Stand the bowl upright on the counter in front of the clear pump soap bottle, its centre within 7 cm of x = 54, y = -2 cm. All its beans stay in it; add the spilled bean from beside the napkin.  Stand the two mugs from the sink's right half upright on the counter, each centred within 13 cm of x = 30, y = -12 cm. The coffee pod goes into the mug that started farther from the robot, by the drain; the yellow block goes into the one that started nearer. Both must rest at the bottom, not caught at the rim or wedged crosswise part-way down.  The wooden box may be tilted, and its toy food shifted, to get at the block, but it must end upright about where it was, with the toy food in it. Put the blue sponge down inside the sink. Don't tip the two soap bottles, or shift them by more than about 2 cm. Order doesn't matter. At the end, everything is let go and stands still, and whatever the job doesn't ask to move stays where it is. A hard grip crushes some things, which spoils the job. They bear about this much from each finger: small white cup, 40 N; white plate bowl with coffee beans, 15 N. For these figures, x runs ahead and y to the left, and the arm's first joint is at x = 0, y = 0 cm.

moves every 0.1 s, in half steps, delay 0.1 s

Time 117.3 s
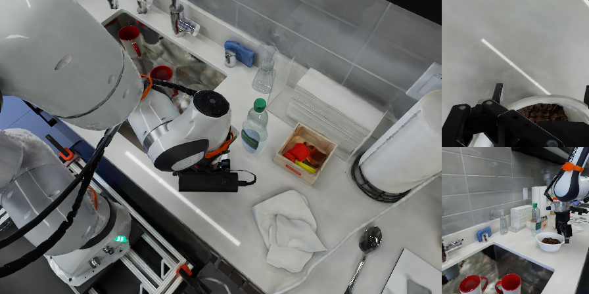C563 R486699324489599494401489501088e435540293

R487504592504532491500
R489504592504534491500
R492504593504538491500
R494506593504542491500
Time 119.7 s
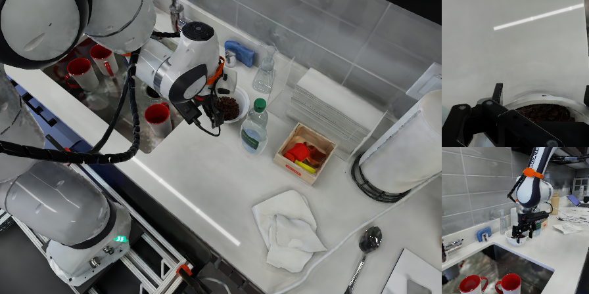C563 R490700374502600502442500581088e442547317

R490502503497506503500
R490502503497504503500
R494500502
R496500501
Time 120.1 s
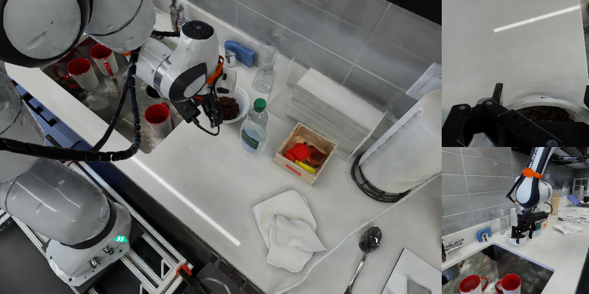C563 R489700374501600500443500582088e442547317

hold
hold
hold
hold
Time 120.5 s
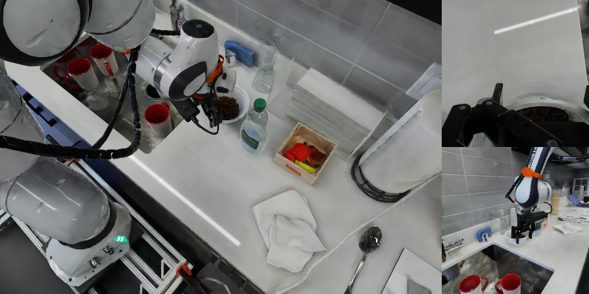C563 R489700375500600500443500582088e441547317

R490476492
R479450485
R459438494498496499489
R443430505497490497489
R424448516499490496483
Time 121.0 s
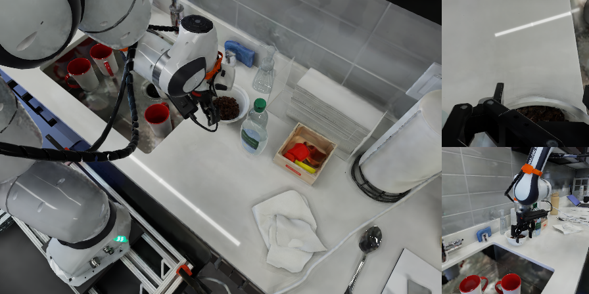C563 R486696375499600498443501582077e439545315

R411472524499490496492
R406492527498490494493
R430498517498492494500
R433504520499492496495
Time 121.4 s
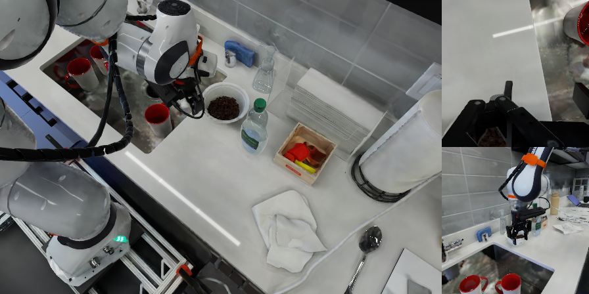C563 R473693381500600497440503580069e435544313

R434506524499494496495
R426510532499494496500
R441510526499494496500
R438516531499494496492
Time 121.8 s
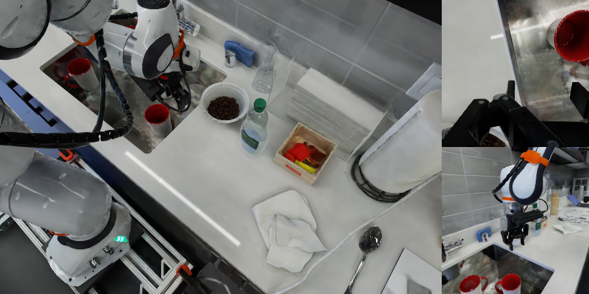C563 R463694385501600496438503578064e433544315

R439520535498492494492
R431524545500492494494
R446520537500492494500
R445528542501492496491
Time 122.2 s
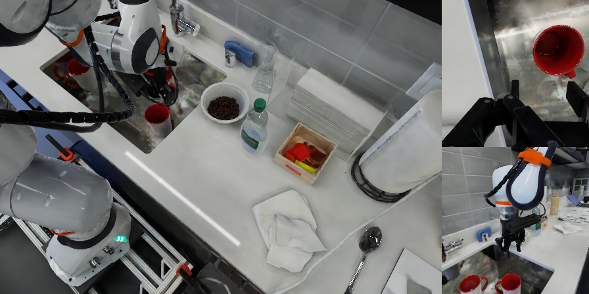C563 R453696390502600495436505577056e431545318

R445536544501492496491
R442540547501490496490
R449538541501492496500
R459544534501492496500
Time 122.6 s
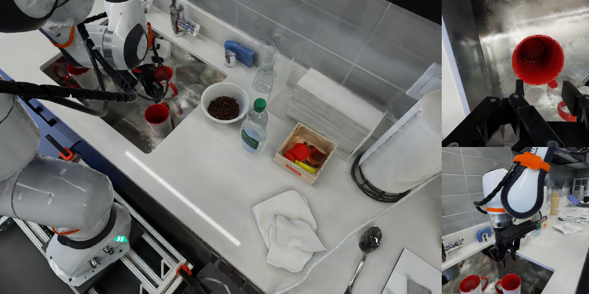C563 R444701395503600493434507575046e430548324

R474546528503494497500
R481546524503494497500
R487542520503496497500
R488534518
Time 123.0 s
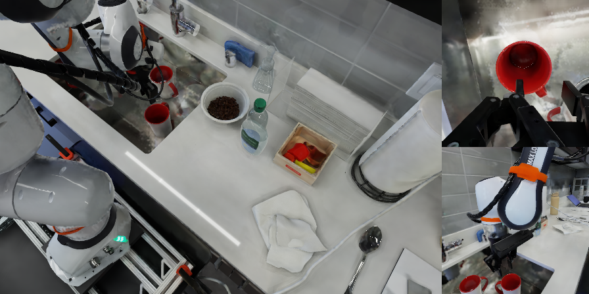C563 R440706397504600492433509574046e430551330

R488528518
R490522515504496499500
R491520515504496499500
R493520512504496499500
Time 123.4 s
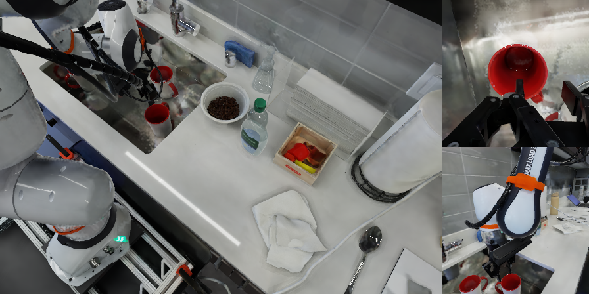C563 R439710398504600492433509574046e430553334

R491520513506496498500
R493516512506496498500
R494510510506496498500
R498506509503496497500
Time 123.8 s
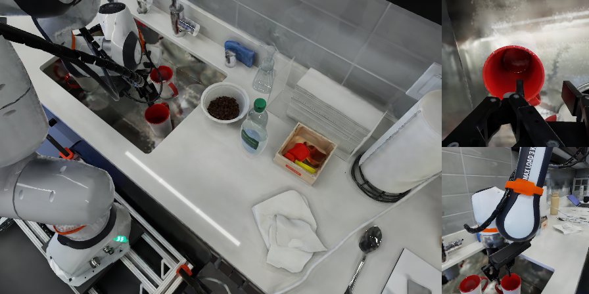C563 R438712399504600492433509573046e430554336

R500502508503496497500
R500500506504496499500
R502500506
R501502504
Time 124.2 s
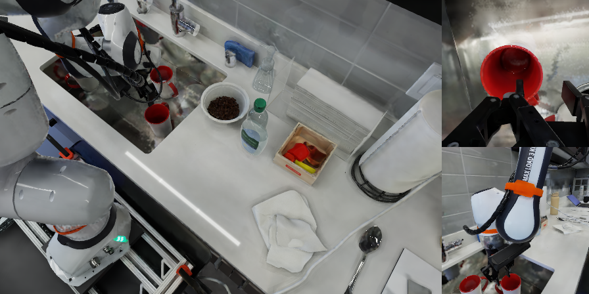C563 R438712400505600493432509573046e429555337

hold
hold
hold
hold
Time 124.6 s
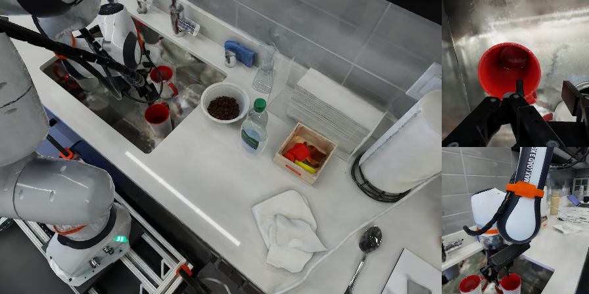C563 R438713400505600494431508572046e430555337

hold
hold
R497498497
R495498497
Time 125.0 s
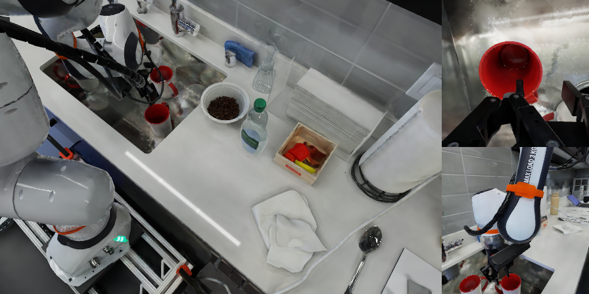C563 R438713400505600494432508573046e430555337

R495498497
hold
hold
hold
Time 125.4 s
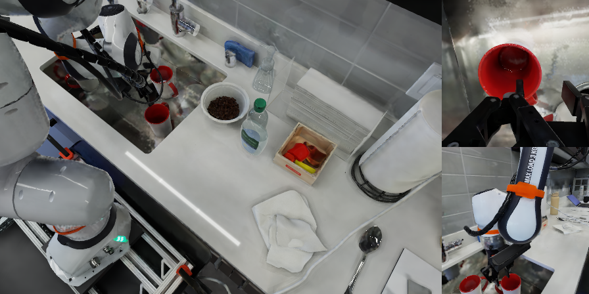C563 R438713400505600494431508572046e430555337

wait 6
R502516501
R503534503
R503552503
R503564505
R505558505
R508556508
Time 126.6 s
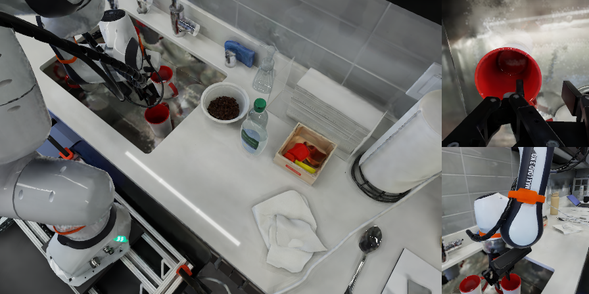C563 R437718399504600494431507572046e431557340

R510550514
R509546516
R509544516
R508536514
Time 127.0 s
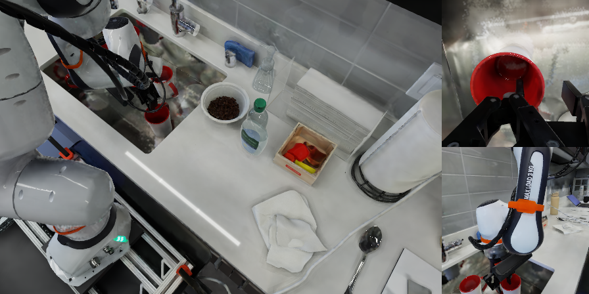C563 R437722399503600494431506572046e431560343

R507534511499500496488
R508534508499500496488
R507534504499500496490
R505534505
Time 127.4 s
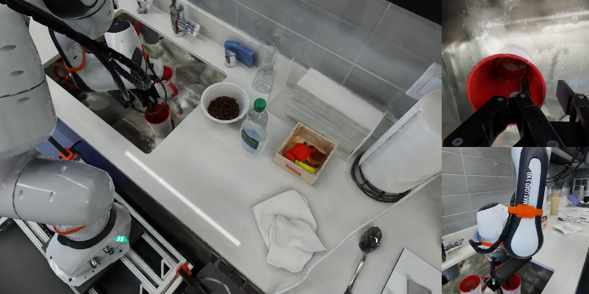C563 R437725399503600494431506572034e432562345

R506530507
R505524509
R507520511
R507518511
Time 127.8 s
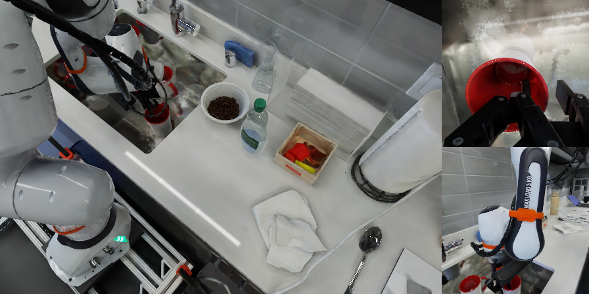C563 R437726398503600494431506572034e432563346

R507518511499502496466
R507518511499500496466
R505516509499500496468
R503512505499500496478
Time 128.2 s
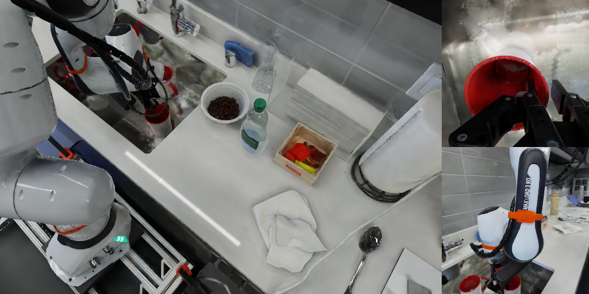C563 R438727399504600494431507572014e431564347

R501508504499500498486
R499500498500500500490
R501500498500500500490
R501500498500500500490
